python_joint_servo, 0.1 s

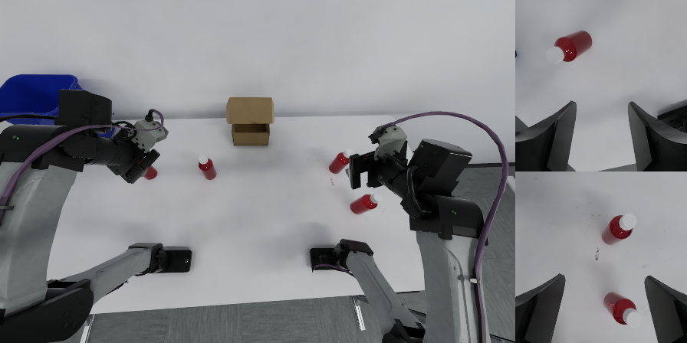R joints -9 47 59 -48 -11 -24, 245 -330 264, 81 7 -58, 24 -95 22, 86. L joints -2 71 84 -76 -1 43, 247 328 265, 46 0 -89, -63 -71 -32, 55. Camera -1 1 728, 44 -3 -90, -1 -100 3
right.servo_j([-0.161, 0.817, 1.023, -0.834, -0.200, -0.420])
right.gripper.move(0.086)
left.servo_j([-0.032, 1.235, 1.460, -1.323, -0.012, 0.753])
left.gripper.move(0.055)

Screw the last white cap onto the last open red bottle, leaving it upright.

finish()
